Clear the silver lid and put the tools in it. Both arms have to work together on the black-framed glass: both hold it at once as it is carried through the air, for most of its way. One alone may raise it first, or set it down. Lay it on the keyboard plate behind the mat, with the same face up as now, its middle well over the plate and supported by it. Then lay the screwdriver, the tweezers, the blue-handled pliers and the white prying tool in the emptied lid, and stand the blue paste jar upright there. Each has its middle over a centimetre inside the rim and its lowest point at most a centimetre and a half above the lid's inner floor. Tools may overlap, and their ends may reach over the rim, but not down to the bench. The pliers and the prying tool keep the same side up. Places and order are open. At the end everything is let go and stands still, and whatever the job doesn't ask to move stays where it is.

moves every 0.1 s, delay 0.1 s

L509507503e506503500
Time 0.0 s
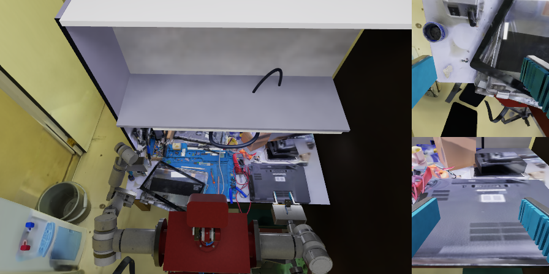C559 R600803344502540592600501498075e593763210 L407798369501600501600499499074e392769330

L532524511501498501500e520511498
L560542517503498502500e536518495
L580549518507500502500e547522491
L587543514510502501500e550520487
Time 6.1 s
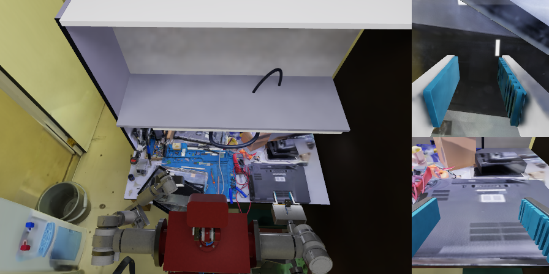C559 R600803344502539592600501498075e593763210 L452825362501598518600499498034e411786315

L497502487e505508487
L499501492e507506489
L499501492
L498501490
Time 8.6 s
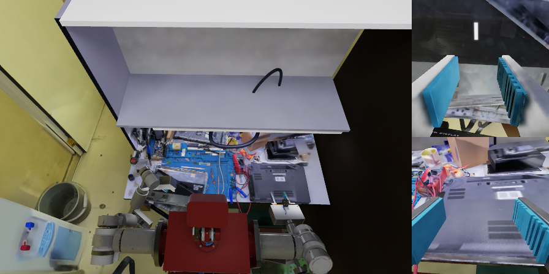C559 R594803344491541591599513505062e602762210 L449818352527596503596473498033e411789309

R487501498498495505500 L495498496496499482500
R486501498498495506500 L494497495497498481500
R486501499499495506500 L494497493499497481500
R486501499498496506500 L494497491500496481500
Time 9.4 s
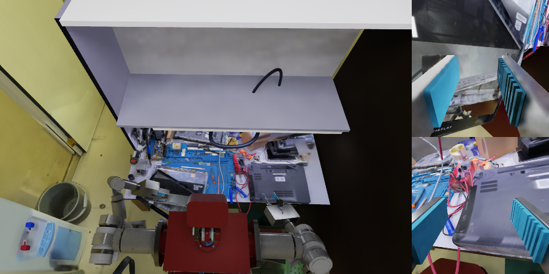C559 R582804342470542586593532517059e619760215 L444815346573568504568427503033e404793290

R486500498497496506500 L496499489503495489500
R486500498497496506500 L496499488504494490500e513503476
R486500498498495506500 L496499487504493490500e515502477
R487500498498495506500 L496499487503493490500
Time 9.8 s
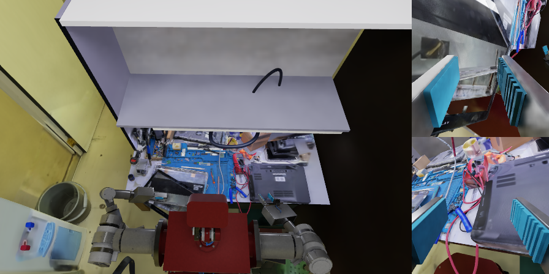C559 R575804341461542582589541521059e626760219 L442815342583555514555416504033e407794279

R487500498497496506500 L496499487503493492500
R486499498497496506500 L496499488503493493500
R486500498497495506500e518498516 L496499487503493492500
R486500498497495506500e519498517 L496499487504493492500
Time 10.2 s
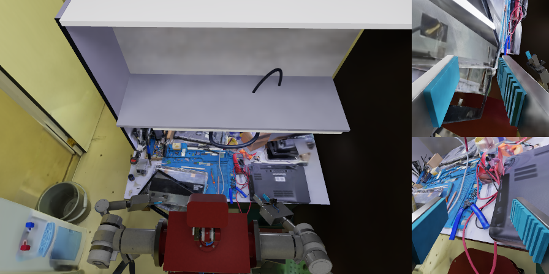C559 R569804341451541577582551525059e633760224 L440814336587543525543410505033e411794268

R487499497497495505500 L497499487504492493500
R487499497497496506500 L497499488503492494500
R487499497497496506500 L497500487503492494500
R486499497496495505500 L497500487503491494500
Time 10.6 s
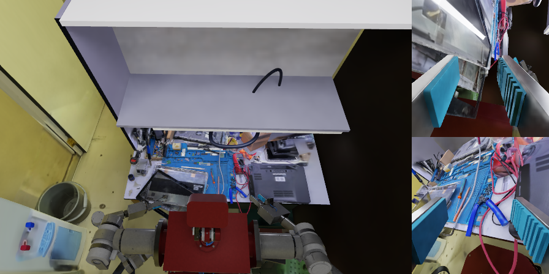C559 R563804340442539572575559528059e640759231 L439814331587532537533406504033e417792258

R486499498496495505500 L497500487503491494500
R487499498497495506500 L498500487503491494500
R487499497497495506500 L498500487503491494500
R487499497496496506500 L498500487503491495500
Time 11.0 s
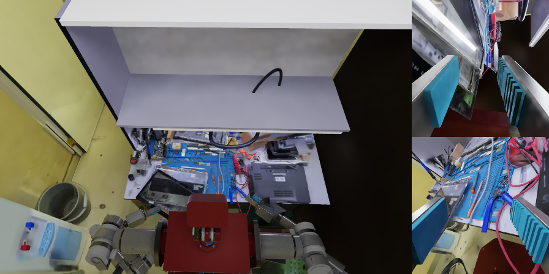C559 R557803338434537565567568530059e645759238 L438813325584521550523403503033e423788250

R487499497496496505500 L498502487502490495500e513487477
R487498497496495505500 L498503488503489495500e512486476
R487498497496495506500 L498504487502489495500
R487498497496495505500 L500505489502488495500
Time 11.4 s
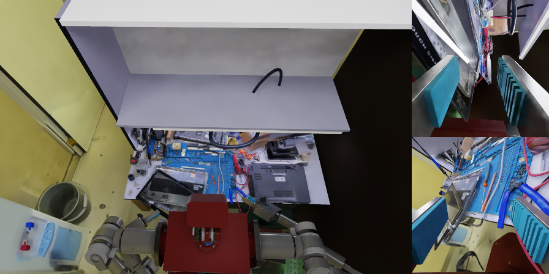C559 R551803337426535558559575530059e649759246 L436814320576513563516401501033e429783242

R487498497496496505500 L501506490502488496500
R488498498496496505500 L501506490502489496500e510487485
R493499499497497503500 L500504494501493497500e500490483
R494498499498497502500 L501505496500494497500
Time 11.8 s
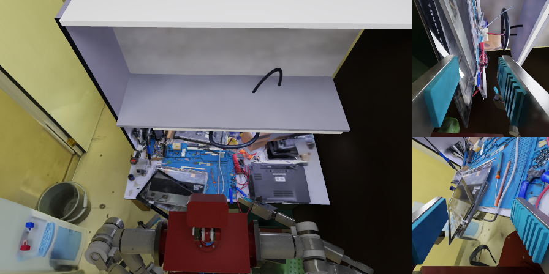C559 R546802336420532551551581529059e652759254 L436817316565506576509400500033e436779237

R491498497497497503500 L502507497501492497500
R491498498497497503500 L503507496501492498500
R492499498497497503500 L502505496501492498500e502490488
R495499499498498502500 L501504497500494498500e497491485
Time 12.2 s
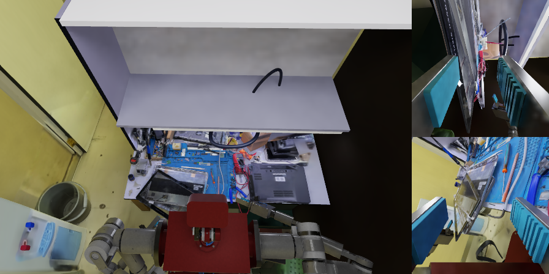C559 R542801335417531546546584527059e653759260 L437819315556503583506400499033e438776235

R495499499498498502500 L502505498499495498500
R494499499498498503500 L502505499500495498500
R494498499498498502500 L502504498500495499500
R495499499498498501500 L502504499500495499500e495493489
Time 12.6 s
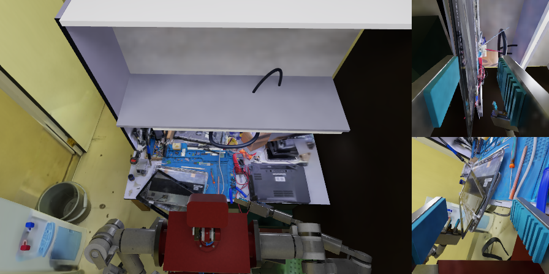C559 R540801334414529542542587526059e654759264 L438821314549501587504400500033e438773230

R496499499498498502500 L502504499500496498500
R496499499498498502500 L502503499500496499500
R496499499 L501503499500496500500
R497499499499499501500 L502503499500497499500e492497492
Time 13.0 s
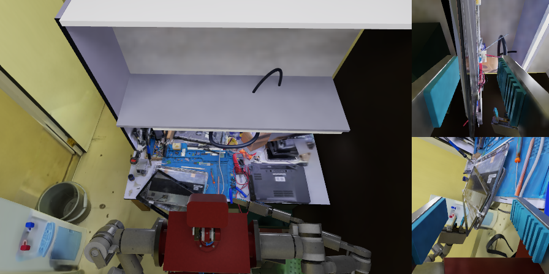C559 R538801334412528539539589524059e654758268 L438822314543501590502400500033e437771227

R498500500 L501502499e490497491
R497500500499499501500 L501502499500498499500
R497500499 L501502500
R498499499499499501500 Le489497492
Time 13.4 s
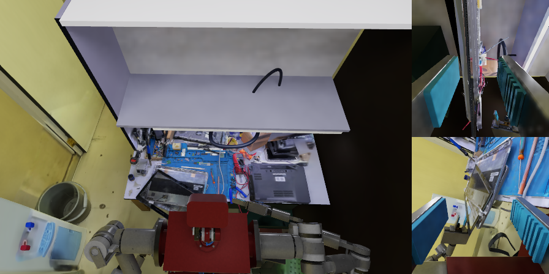C559 R536800333411528537538590524059e654758270 L439824313540500592501400500033e435770225

R498499499 L501501500500498500500e485496489
R498500500499499500500 L501502499
R498500500 L501501499500499499500
R498499500499499501500e498503500 L501501499
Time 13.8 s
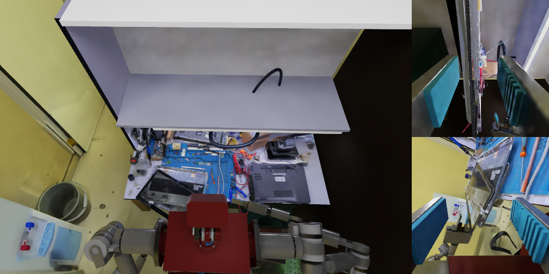C559 R535800333411527535537590523059e654758271 L439824313538500592501400500033e432768222

R498499499 L500501500500498500500e487498492
R498500499501498500500 L500501500e483497490
R498500499 L501502499500499499500
R497499499499499501500 L501501500
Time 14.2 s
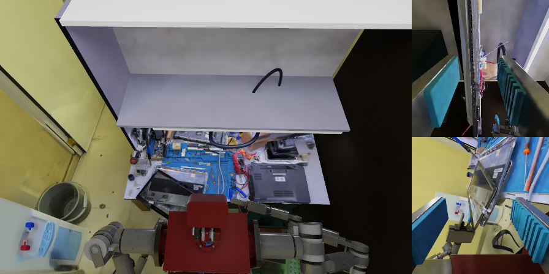C559 R534800333410526533535591522059e654759272 L439825313536500593500400500033e427768220

R498499500 L501501500500499500500e489499495
Le488498495
hold
hold
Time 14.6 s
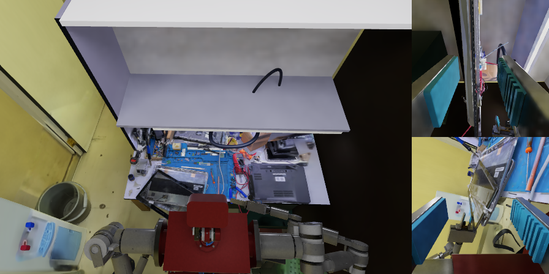C559 R534800333409526533534591522059e654759273 L439825313535499594500400499033e425768219

hold
hold
hold
L502500506
L504500511
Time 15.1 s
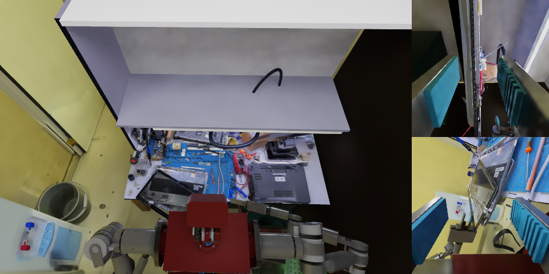C559 R534800333409526533534591522059e654759273 L440825314535499594500400499033e425768220

L504499513
L504500513e487503499
L505500513e483503498
L505500512500500499500
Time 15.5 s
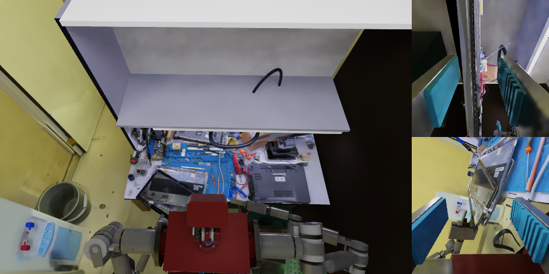C559 R534800333409526533534591522059e654759273 L442825319535500594500400500033e423769220

L505500513
L504500510
L501500504500499500495e490501499
L500500500500499500495e490500497
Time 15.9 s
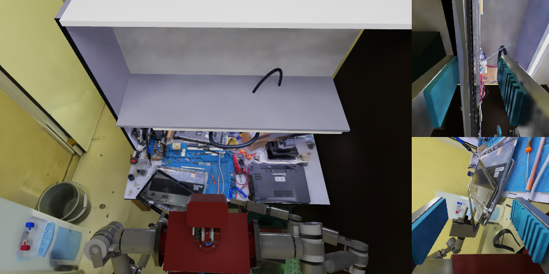C559 R534800333409526533534591522059e654759273 L443825324534499594500400499032e422770221

L500500500500500499491
L500500500500501500491
L500500500500500500491
L500500500500500500491
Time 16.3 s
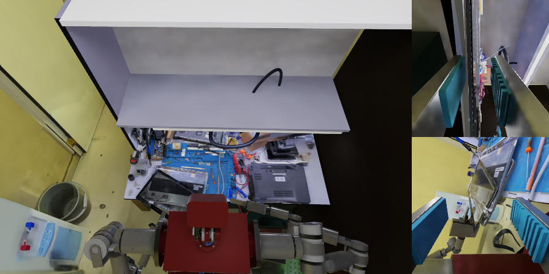C559 R534800333409526533534591522059e654759273 L443825324534499594499400499020e420771221

L500500500500500500491
L500500500500500500493
L500500500500500500495
L500500500500500500495
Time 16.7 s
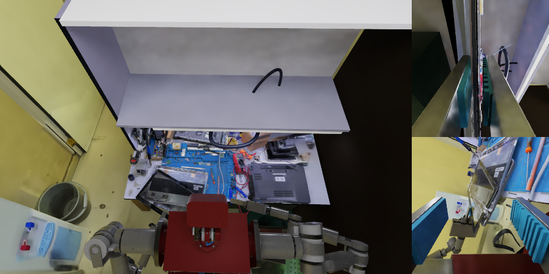C559 R534800333409526533534591522059e654759273 L443825324534499594499400500006e420771221

hold
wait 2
L500500500500500500506
L500485500
L500470500
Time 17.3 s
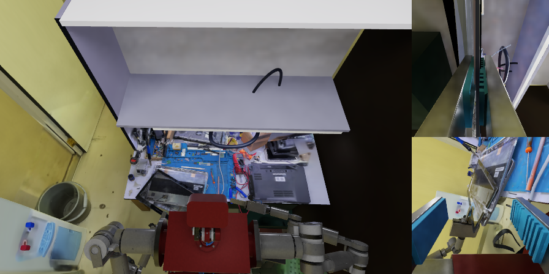C559 R534800333409526533534591522059e654759273 L443824324534500594500400500004e420770220

L509468500
L518470500
L520470501e498481486
L520471501e493483487
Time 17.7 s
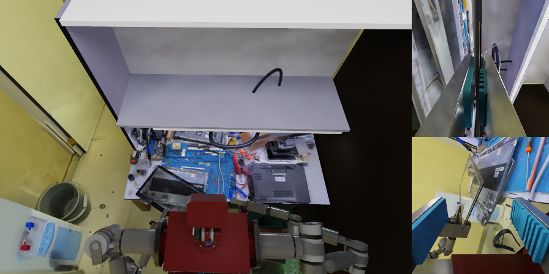C559 R534800333409526533534591522059e654759273 L448810324534500594500400499003e421761213

L521470501
L520470501
L511483500
L503497500e495500499
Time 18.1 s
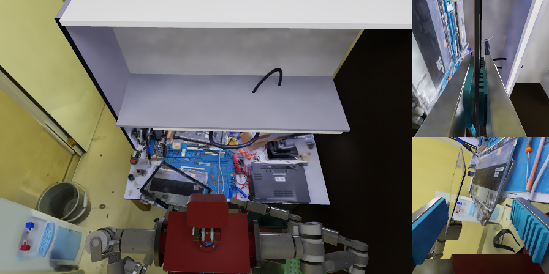C559 R534800333409526533534591522059e654759273 L456798324534499594499400500004e420754209

Le494503500
hold
hold
hold
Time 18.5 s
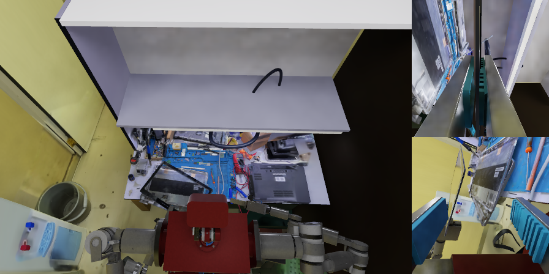C559 R534800333409526533534591522059e653761275 L456798324534500594499400500004e420754208

R494501500499499502500e496505504
R478502502495497508500e487517515
R458501502492493513500e475529529
R442498498490489515500e463534542
R433495491489484515500e453531550
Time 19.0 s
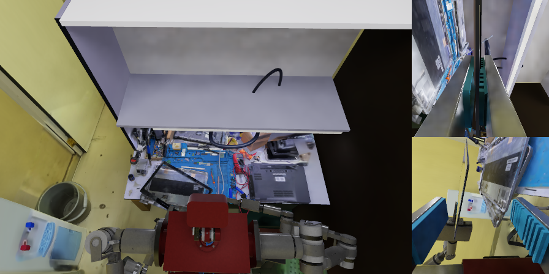C559 R521801334404516524520597514059e646767283 L456798324534500594499400500004e420754208

R432493485490481513500e448524553
R439494481492480509500e448514550
R453494480494483505500e457506539
R472496487498489502500e473501523
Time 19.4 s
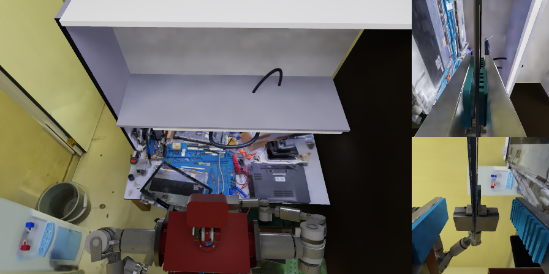C559 R494799328400501496501600502059e627776303 L456798324534500594499400500004e420754208

R490498495500496500500e490500508
hold
hold
hold
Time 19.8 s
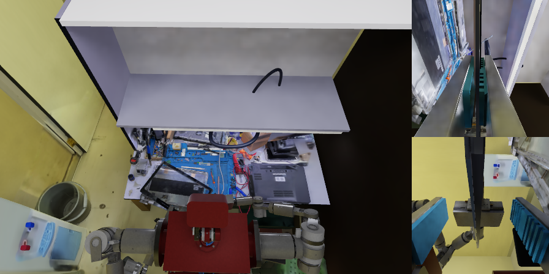C559 R490798325401501489500600501059e621777308 L456798324534500594499400500004e420754208

hold
R500500500500500500460
R500500500500500500460
R500500500500500500466
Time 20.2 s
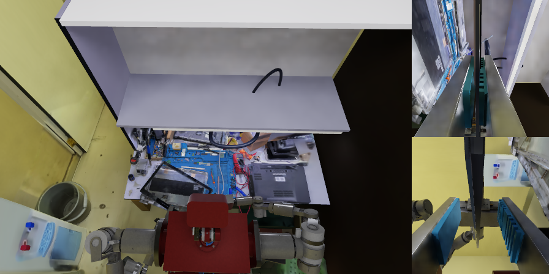C559 R490798325401501489500600501023e621777308 L456798324534500594499400500004e420754208

R500500500500500500477
hold
hold
hold
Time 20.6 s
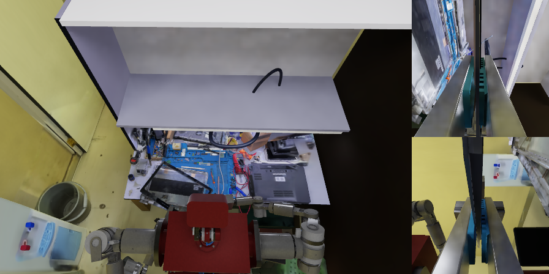C559 R490798325401500489500600500004e621777308 L456798324534500594499400500004e419754208

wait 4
R500501503500503500497 L500500506501501500500
R501501506500506501497 L500500512
R501501506500506500497 L501500513
R501501505500506500497 L501501513501501500500e485515507
R502501506500506500497 L501500514e481516508
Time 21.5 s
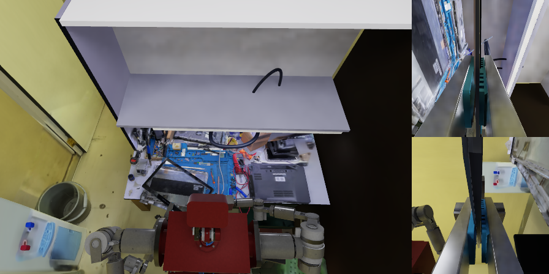C559 R490798327400500497500600501004e622779303 L456798329535499594500400499004e418758210

R501501505499505500497 L501499512
R500501505499505500497 L500500512500501500500
R500501506499506500497 L500501513
R500501507500506500497 L501500514500501500500
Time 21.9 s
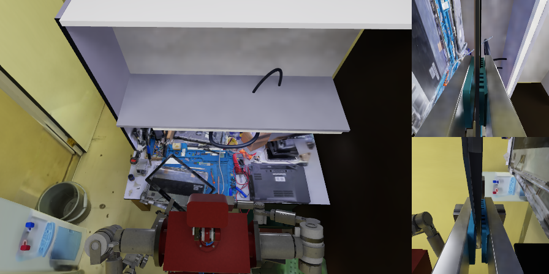C559 R490799330400500505500600501004e623781298 L457799335536499593500400499004e413763214

R500501507499505500497 L501500514501502500500
R500501507499505500497 L501500513
R500501507499506500497 L501500514
R500501505499505501497 L500500512
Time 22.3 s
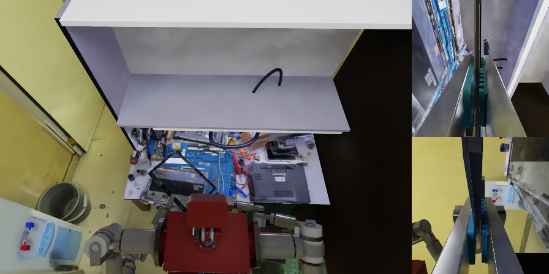C559 R490799333401500514500600502004e622784293 L457799341538498593499400498004e410769217

R500501505499504501497 L500500511500501500500e491510509
R500500508499504500497 L501500513e489511511
R499500508499504500497 L501500514500501499500
R499501508499505500497 L500500514
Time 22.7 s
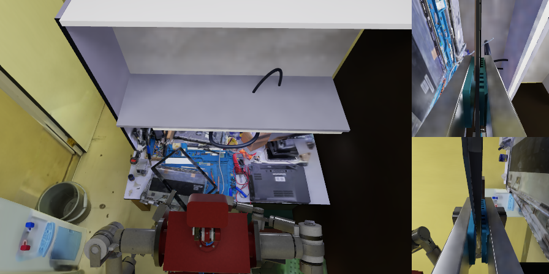C559 R491799336402500520500600502004e620786289 L458799346539498592500400498004e407773222

R499500508499505500497 L501500514500501500500
R499500508499505501497 L501500513
R499501508499505501497 L500499514500501500500
R499500506499503500497 L501500511
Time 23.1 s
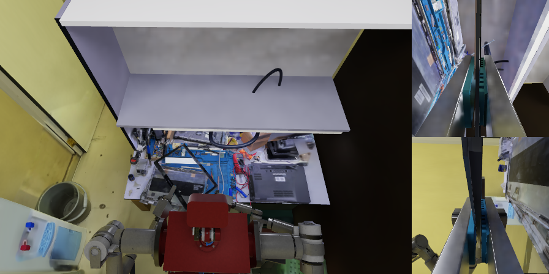C559 R490800340404499528500600502004e617788284 L458799352540498592500400498004e405777227

R499500506499503500497 L501500511500501500500
R499501508499504500497 L500500513
R498500509499504501497 L501500514499501500500
R499500509499504501497 L501500514
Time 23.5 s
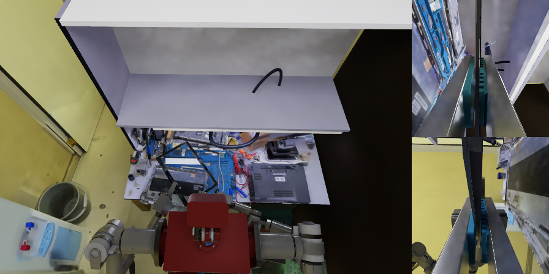C559 R490800343406499533500600501004e615789281 L458799357541499591500400499004e402781232

R499500509499504500497 L501500513500502499500
R499500509499504500497 L501500513
R498501508499504500497 L500500514
R499500507499503500497 L500499512
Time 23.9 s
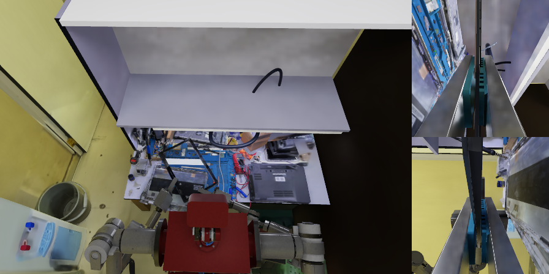C559 R489800348408500540500600501004e611791278 L459799364543499590499400499004e399785239

R499500508499503501497 L501500511500501500500
R498500510499504501497 L501500513
R498500510499503500497 L501499514
R499500510499503500497 L501500514499501500500
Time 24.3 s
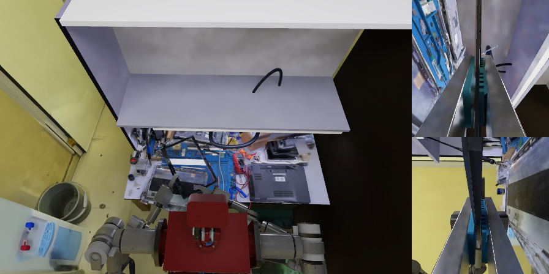C559 R489800351410500544500600501004e607792277 L459799369544499590500400499004e398787244

R499500510499504501497 L500500514
R498500509499504501497 L501500513500501500500
R498500509499503500497 L501500513
R498500508499503500497 L501499512500501499500
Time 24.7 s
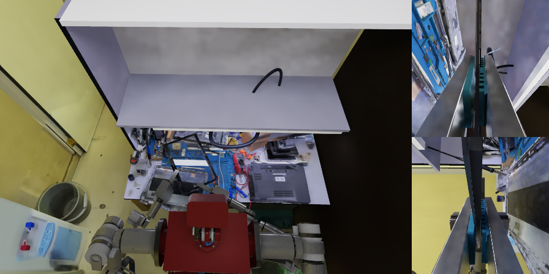C559 R489800355413500549500600500004e603793275 L460800375545500589500400500004e396790250

R499500509499503500497 L501500512
R498500510499503500497 L500500513499501500500
R498500510499503501497 L500499513
R498500510499503501497 L501500514
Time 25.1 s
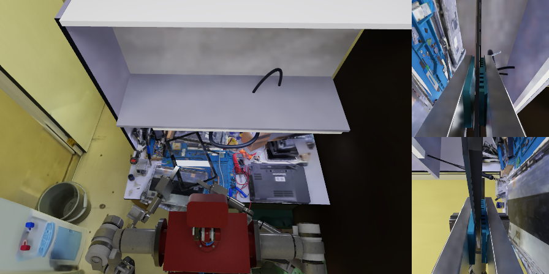C559 R488800359415500552500600499004e600793275 L460800380546500589500400500004e394791257

R498500511499503500497 L501500514500501499500
R499499511499503500497 L501499514
R499499510499503501497 L501500514499501500500
R498500509 L500500511
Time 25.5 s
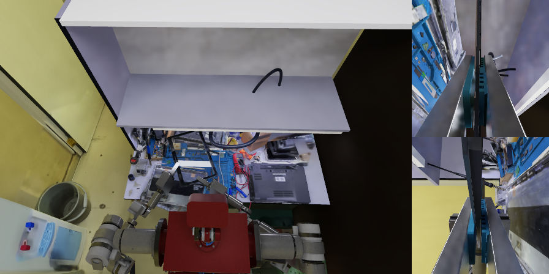C559 R487800364417501556500600499004e595794274 L460800386547501588500400501004e393792263

R498500509499502500497 L500500511
R499500510499503500497 L501500513500501500500
R498500511499503500497 L501499514
R498499511499503500497 L500499514499501499500
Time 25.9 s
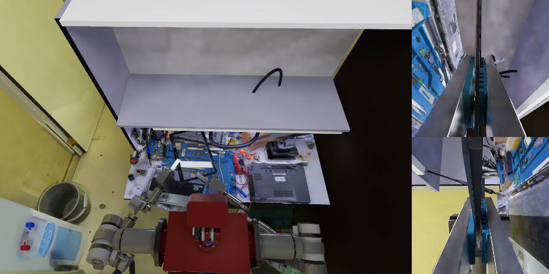C559 R487800368420501560500600498004e592794275 L461800391548501588500400502004e391793270

R498499511499503501497 L500500514
R498500511 L501500514
R498500511499502500497 L501499514500501500500
R499499510499503500497 L501499511
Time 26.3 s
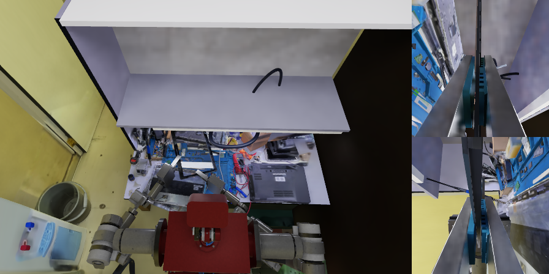C559 R486800374422502563500600497004e587794276 L461800398549502587500400502004e390793277

R498499510 L501500511499501500500
R498500511499502501497 L500500513
R498499511499503500497 L500499514
R498499511499503500497 L501499514500501499500
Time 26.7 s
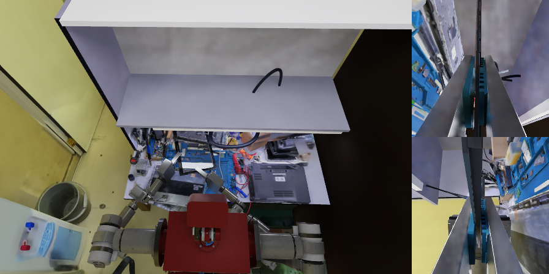C559 R486800378424502565500600496004e583794277 L461801403550503587500400503004e388792283

R498500512 L501500514
R498500512499502501497 L500500514499501500500
R498499512499503501497 L500499513
R498499509 L501499511
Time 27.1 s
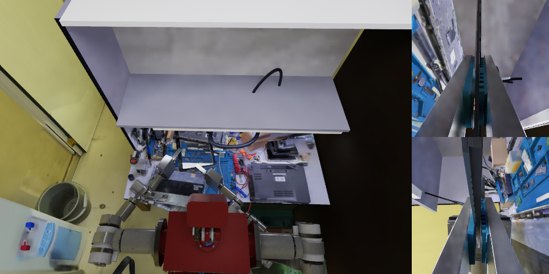C559 R485800384427503568499600496004e579793279 L461801410551504586500400504004e388790291

R499499510499502500497 L501500512499501499530
R498499512 L501500513499501499530
R498499512498502501497 L500499514500501500509
R498498512499502501497 L500500514
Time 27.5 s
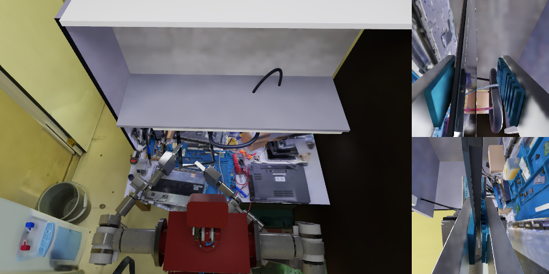C559 R485802388429505570501600494004e576792281 L462800414552503585499400504033e387789296

R498499512499502501497 L500500514499501500500
R498499512499502501497 L500500514
R498498512499502501497 L500500514
R498498511499502501497 L500500511499500499500
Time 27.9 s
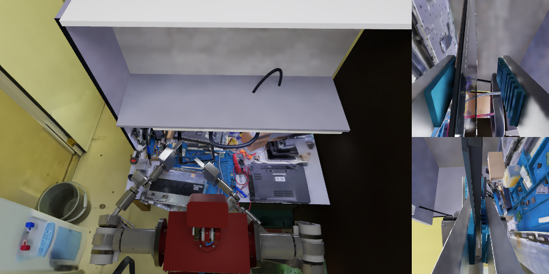C559 R484802393431505572501600493004e572791283 L462800420553504584500400505033e387787302

R499499507 L497499500
R500500504498500501497 L494500491
R501500504 L492501489
R501500504 L492500488
